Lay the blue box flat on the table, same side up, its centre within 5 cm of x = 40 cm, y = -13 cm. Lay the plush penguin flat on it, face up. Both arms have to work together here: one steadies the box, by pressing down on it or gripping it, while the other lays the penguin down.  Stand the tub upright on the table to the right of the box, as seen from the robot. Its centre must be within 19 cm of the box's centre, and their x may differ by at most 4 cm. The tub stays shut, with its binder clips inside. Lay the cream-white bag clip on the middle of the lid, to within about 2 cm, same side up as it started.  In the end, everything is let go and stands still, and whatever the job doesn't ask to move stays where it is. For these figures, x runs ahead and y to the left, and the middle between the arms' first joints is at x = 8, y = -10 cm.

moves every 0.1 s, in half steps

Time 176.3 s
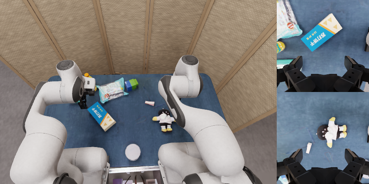C560 R554710365500600500501500400085e559626246 L427712356499600498509498400085e435626239

R504524494498500500473 L521508487498494504485
R511546491496502500473 L539516476498486506485
R515574483494504500474 L564526460495480510486
R521594479492504500488 L581532447495476512500
R525600479490504499500 L586534439495474512500
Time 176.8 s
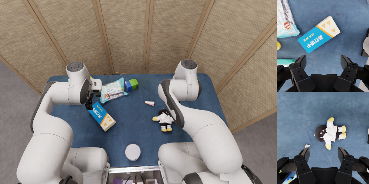C560 R555718363500600498500498400058e559626247 L434716353495600496518497402070e437627238

R527604480488504499500 L584532435495474514500
R529602480488504499500 L582532433495472512500
R531602482488504499500 L580530432497472512500
R533604480490504497500 L578532432497472512500
R533604480490502497500 L576534430497472514500
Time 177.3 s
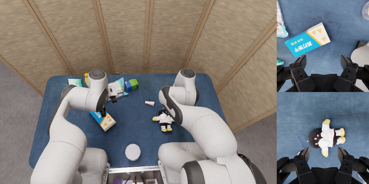C560 R558736359499600493496493400058e559623255 L450721344487599491534496406070e439629235

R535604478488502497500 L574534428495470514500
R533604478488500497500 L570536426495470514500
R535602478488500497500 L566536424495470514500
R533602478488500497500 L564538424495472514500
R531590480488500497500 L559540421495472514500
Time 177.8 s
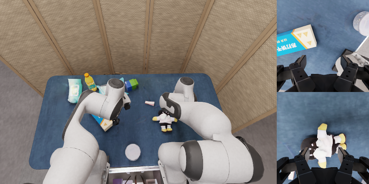C560 R561752356499599488494488401058e558620268 L464728333481597485550496413070e440630232

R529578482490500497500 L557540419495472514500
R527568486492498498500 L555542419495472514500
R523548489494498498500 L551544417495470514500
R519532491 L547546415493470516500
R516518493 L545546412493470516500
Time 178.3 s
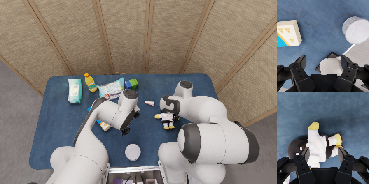C560 R563761354499599484493484402058e559618278 L474734320476595479564500423070e441631231

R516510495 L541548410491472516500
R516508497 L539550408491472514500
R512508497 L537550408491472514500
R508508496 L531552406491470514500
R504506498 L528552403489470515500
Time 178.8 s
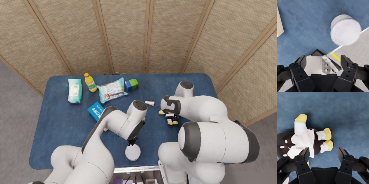C560 R565762354500599484494484401058e559618279 L482742305473592473576503435070e441632230

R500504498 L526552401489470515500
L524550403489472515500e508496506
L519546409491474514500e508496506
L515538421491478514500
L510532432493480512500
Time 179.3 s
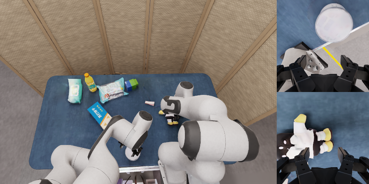C560 R565763353500599483494484402058e559618280 L486750291470589465584507447070e441632230

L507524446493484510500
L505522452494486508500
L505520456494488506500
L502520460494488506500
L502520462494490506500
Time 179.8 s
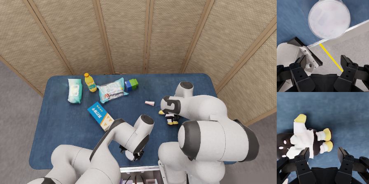C560 R565763353500599484494484402058e559618280 L487752285470588462587509452070e441632230

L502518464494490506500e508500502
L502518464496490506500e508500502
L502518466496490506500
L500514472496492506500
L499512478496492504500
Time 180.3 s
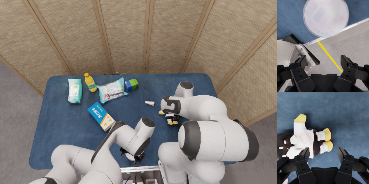C560 R565763353500599484494484402058e559618280 L488754282470587461588510454070e442632230

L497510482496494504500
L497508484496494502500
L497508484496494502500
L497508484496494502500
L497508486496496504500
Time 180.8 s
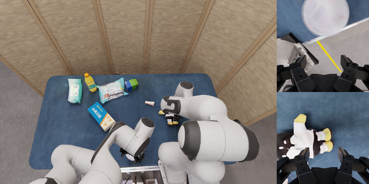C560 R565763353500599484494484402058e559618280 L488754281470586460589510456070e442632230

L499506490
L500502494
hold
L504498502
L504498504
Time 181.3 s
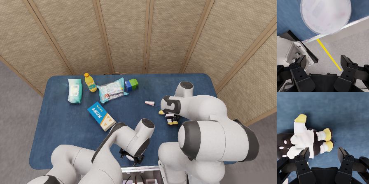C560 R565763353500599484494484402058e559618280 L488755279469585458589511456070e442631231

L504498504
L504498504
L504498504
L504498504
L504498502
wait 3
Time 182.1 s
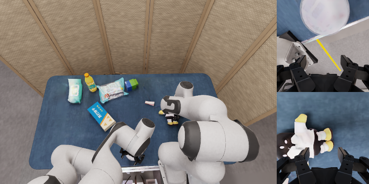C560 R565762354500599484494484401058e559618280 L488755279470586458589511457070e442631231

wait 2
R515506511504500500500
R533510526508500500500
R554518543516500499500
R575526556518500499500
R575532548514500499500
R574538544512500499500
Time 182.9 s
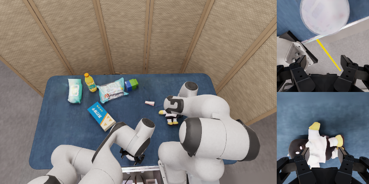C560 R572762361500600495494495400058e560618282 L488755279470586458589511457070e443631231

R572540544510500499500
R554534535506500498500 Le503508490
R541528522 Le503508490
R527548514
R522566509
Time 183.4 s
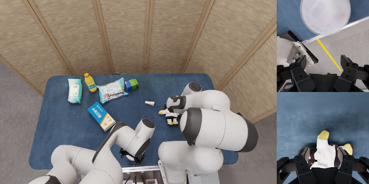C560 R577766365501600500494500400058e562619290 L488755279469585458589511456070e443631231

R520582505
R518594501
R516590501
R514584503
R510562509 L498500504
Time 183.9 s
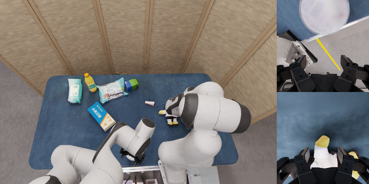C560 R579777365501600500494500400058e563621304 L488755279469585458590511457070e443631231

R507542510 L498500504
R509528511 L498500504e499512482
R510518509 L498498504e499510484
R510516507 L496498504
R510516505 L498500502
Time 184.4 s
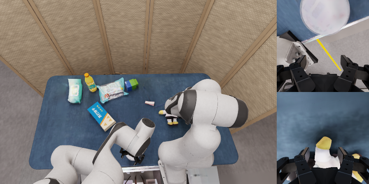C560 R579779365501600500494500400058e563623308 L488755280469586458589511456070e444632229

R508518504500502500460
R506516502498500500460
R504512502498500500460
R502506502500500500460
R502500502500500500471
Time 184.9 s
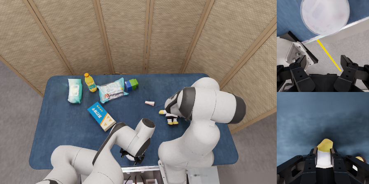C560 R580782366501600499494499400022e564624312 L488755280469586459589511456070e443633229

R500498500500500500478
R500496498500500500478
R500496498500500500478
R500496498
R500496498
R500496498
R500496498
R500478498 L498516496
R500460498 L496532494
R500434498 L492556492
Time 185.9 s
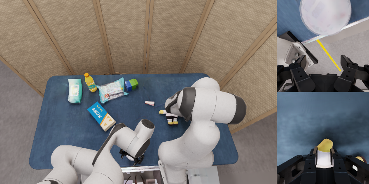C560 R580781366501600499495499400022e563624310 L487757279469586459589511456070e444633229

R500410496500498500490 L492574492498502498500
R514396495502496500490 L494576492
R529390492502494500490 L500572492494500500500
R535408488 L509554490492498498500
R547428483500494500490 L515544489490498497500e550472577
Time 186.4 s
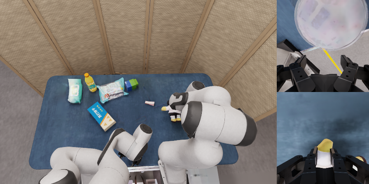C560 R583766368500600500497500400022e563619293 L484769279468587462589513455070e451631235

R555450481500492498490 L517534489490498495500e542478567
R557466481498492498490 L517530491494498496500
R553476483498492498490 L520524493496498496500
R541480486496494498490 L521516491
R533480490498494498490 L523510491494500496500
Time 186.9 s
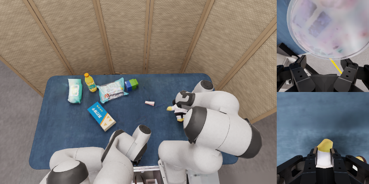C560 R592761366500600500499500400022e564619287 L484775279468586460589513456070e457630240

R527482490498494498490 L523504491494500496500
R525482489498494498490 L524500493494500496500e509492523
R525482487498494498490 L524500493496500496500e505494516
R527482488 L522498493
R527480488 L518498493
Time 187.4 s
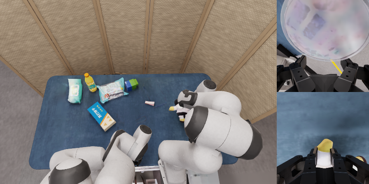C560 R595760366500600501501501400022e564619287 L485775278469586460589511455070e458629241

R523482487 L512498495
R515484487 L506500496
R509486488
R507486488
R507486488
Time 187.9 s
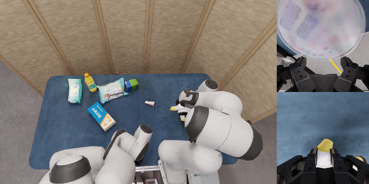C560 R597759366500600500501500400022e565619287 L487775278470586458589510456070e458629243

R507486488
R505488490 L496500502
R502490492 L496500502
R498496496 L496500502
R496500496 L496500502
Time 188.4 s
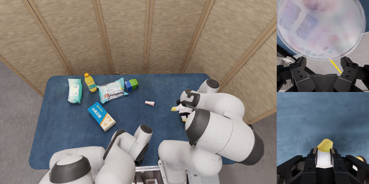C560 R598757365501600500503500400022e565619284 L487775278470586458589510456070e458629243

R496504498 L496500502
R496506498 L496500502
R496506498 L496500502
R498504500 L496500502
L496500502
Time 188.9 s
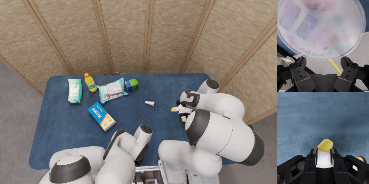C560 R598757364501600499503499400022e564619284 L487775278470586458589510456070e458629243

L496500502
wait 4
L505500514
L510500527
L516500539
L523498549
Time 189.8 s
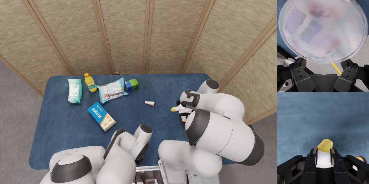C560 R598757365501600500502500400022e564619284 L487775280469586460589511456070e459629244

L534498568500504496500
L543498583500508492500
L536498566498508492500
L540498570505510486500e537512514
L542500577511510483500e530514504
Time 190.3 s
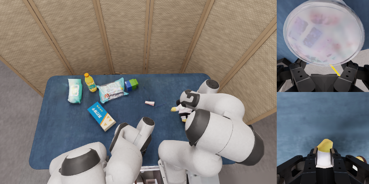C560 R598757365501600500502500400022e564619284 L493775292473589462589508455070e466630248

L536502568511510485500
L538504576515510485500
L543504585517512483500
L538504574515510485500
L542504578515510483500
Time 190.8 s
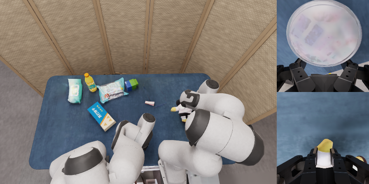C560 R598757365501600500502500400022e564619284 L499776304480594473587505451070e469631250

L547506583517510481500
L542506573515508483500
L544506577515508483500
L547508583517508483500
L542506573515508485500e544526499
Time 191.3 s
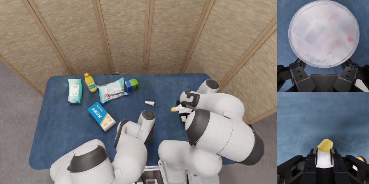C560 R598758365501600500502500400022e565619284 L506776316489598485585502448070e472632252

L546506577517508485500e548530501
L549506585519508485500
L544508575517508487500
L548508579515508489500
L551508585513510489500
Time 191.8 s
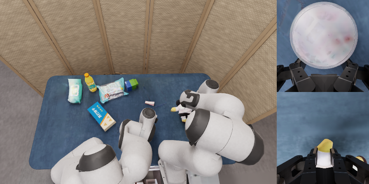C560 R598758365501600500502500400022e565619284 L513777328497600495583500445070e478635253

L546506575511508491500
L549506581506508492500
L553506585504508494500
L548506575504508496500
L548506573502508498500
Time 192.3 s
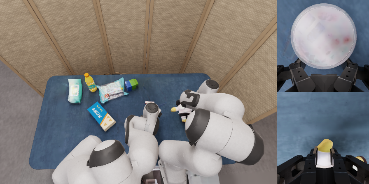C560 R598758365501600500502500400022e565619284 L521777340500600500581500441070e485639258

L546506571500508500500
L548508571498508500500
L548508573498508500500
L548508573498508500500
L546508573498508500500
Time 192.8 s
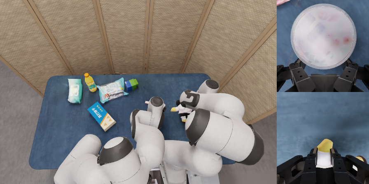C560 R598758365501600500502500400022e565619284 L529777349501600500579499439070e491644261

L533506556498506502500
L520506539498506502500e531532516
L510506527498506502500
L505504520
L494494504
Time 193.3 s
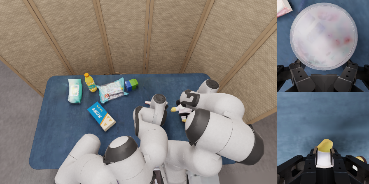C560 R598758365501600500502500400022e565619284 L531778353500600500578500438070e494647262

L483486489
L477454483
L471424474
L449416477498504498500
L431422478494506496500
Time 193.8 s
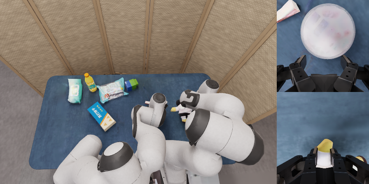C560 R598758365501600500502500400022e565619284 L527769353498600503576504436070e491644258

L415440479492506496500
L403466482488508495500
L399484488488512495500
L396496492490514495500
L424502492492512496500
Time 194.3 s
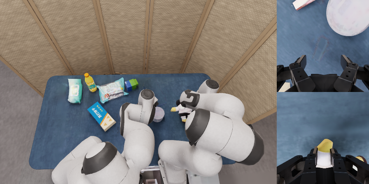C560 R598758365501600500502500400022e565619284 L510763354498600502574503432070e482637257

L426502492494512494500
L424502494494514494500
L412502497494516496500e452462529
L430504494494514496500e460468528
L428506494492514496500
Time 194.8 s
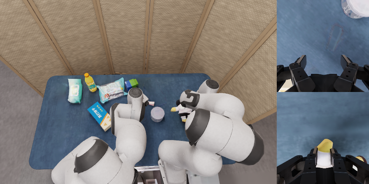C560 R598758365501600500502500400022e565619284 L496763355498600502569503427070e478633259

L424506496494514496500
L414506497494516496500
L432508494494514494500
L428510492494514494500
L426510494494514494500
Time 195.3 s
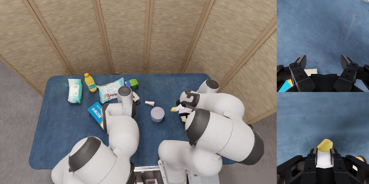C560 R598758365501600500502500400022e565619284 L482762358498600502563503423070e475631261

L416510495494516496500
L434512492492512496500
L432514494492514496500
L426514498494514496500
L412514501494516496500
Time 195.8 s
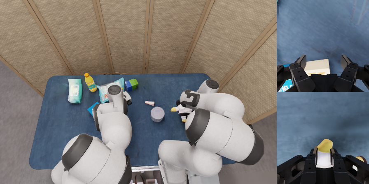C560 R598758365501600500502500400022e565619284 L468762359498600502557503418070e471629264

L428514500494512494500
L426516500492512494500
L422518502492514494500
L412518503492514494500
L432520500494512494500
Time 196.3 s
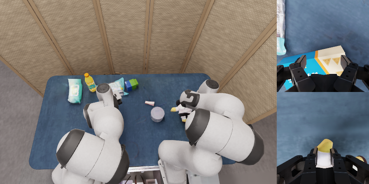C560 R598758365501600500502500400022e565619284 L453761361497600502551503414070e468626270

L430522500494512494510
L426524500494514494510
L414524501494514494510
L432524498494512494500
L432526498494512492500
